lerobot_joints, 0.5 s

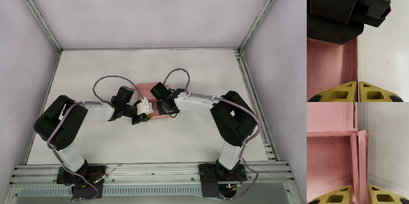R joints 43 105 63 -31 14 37, 307 -76 27, 36 2 -93, 6 -100 0, 12. L joints -33 102 44 7 40 38, 262 7 40, 5 -79 -60, -100 -7 1, 1. Camera -112 -5 852, 49 -1 -87, -2 -100 0
{"right_j1.pos": 42.7, "right_j2.pos": 105.3, "right_j3.pos": 63.4, "right_j4.pos": -31.3, "right_j5.pos": 13.8, "right_j6.pos": 36.7, "right_grip.pos": 13, "left_j1.pos": -33.0, "left_j2.pos": 102.1, "left_j3.pos": 43.9, "left_j4.pos": 6.7, "left_j5.pos": 39.7, "left_j6.pos": 38.1, "left_grip.pos": 1}

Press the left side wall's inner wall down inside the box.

{"right_j1.pos": 42.5, "right_j2.pos": 105.1, "right_j3.pos": 64.3, "right_j4.pos": -33.2, "right_j5.pos": 14.5, "right_j6.pos": 37.4, "right_grip.pos": 9, "left_j1.pos": -33.0, "left_j2.pos": 102.1, "left_j3.pos": 43.9, "left_j4.pos": 6.6, "left_j5.pos": 39.9, "left_j6.pos": 38.0, "left_grip.pos": 0}
